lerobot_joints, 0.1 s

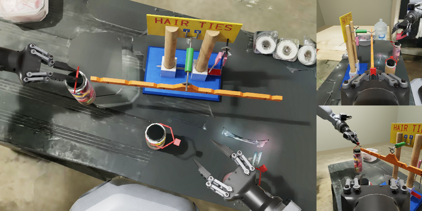R joints -12 21 -93 107 38 39 8, 279 -101 269, 49 82 -29, 85 -52 -1, 58. L joints 37 -20 31 -79 -48 -28 55, 375 233 279, 14 -89 -43, -99 -16 0, 15. Camera 165 -23 1134, 21 6 -98, 26 -97 0
{"right_j1.pos": -12.1, "right_j2.pos": 20.6, "right_j3.pos": -93.0, "right_j4.pos": 106.7, "right_j5.pos": 37.6, "right_j6.pos": 38.7, "right_j7.pos": 7.6, "right_grip.pos": 65, "left_j1.pos": 37.1, "left_j2.pos": -19.6, "left_j3.pos": 31.4, "left_j4.pos": -79.1, "left_j5.pos": -47.6, "left_j6.pos": -27.6, "left_j7.pos": 55.0, "left_grip.pos": 17}

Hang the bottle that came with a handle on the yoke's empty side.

{"right_j1.pos": -12.1, "right_j2.pos": 20.6, "right_j3.pos": -93.0, "right_j4.pos": 106.7, "right_j5.pos": 37.6, "right_j6.pos": 38.7, "right_j7.pos": 7.6, "right_grip.pos": 65, "left_j1.pos": 37.1, "left_j2.pos": -20.2, "left_j3.pos": 31.4, "left_j4.pos": -79.1, "left_j5.pos": -47.6, "left_j6.pos": -27.5, "left_j7.pos": 54.8, "left_grip.pos": 0}
